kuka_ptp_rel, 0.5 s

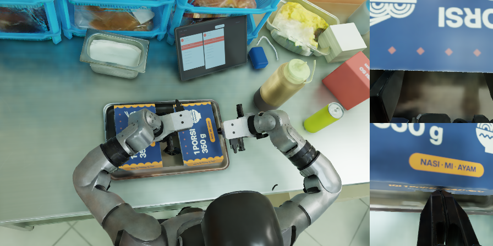R joints -59 -70 43 -12 22 23 64, 288 -107 47, 15 50 -85, 95 18 27, 0. L joints -62 44 -38 -11 -26 61 -60, 277 16 23, 2 -63 -77, -99 -10 6, 81. Camera -3 194 849, 36 -23 -91, -7 -97 22

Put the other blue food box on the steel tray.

R: PTP_REL {A1 1.24, A2 0.41, A3 0.60, A4 0.25, A5 -0.77, A6 -0.81, A7 -1.32}
L: PTP_REL {A1 1.34, A2 -0.20, A3 -0.67, A4 0.51, A5 0.80, A6 -1.57, A7 0.48}
L: GRIP(81.0)
